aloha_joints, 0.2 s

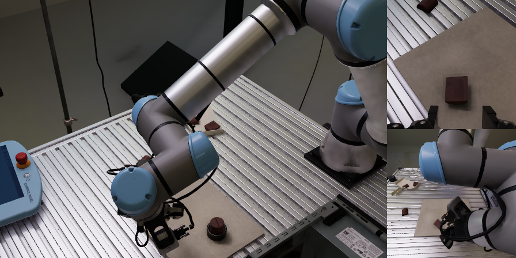R joints 80 -59 91 -104 -119 -56, 563 -100 73, -36 -43 -83, -77 64 0, 46. Camera 931 535 891, -47 -63 -62, -80 60 0
[1.388, -1.031, 1.591, -1.814, -2.078, -0.975, 0.55]

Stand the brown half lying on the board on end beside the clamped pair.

[1.332, -1.042, 1.685, -1.919, -2.091, -1.020, 0.55]
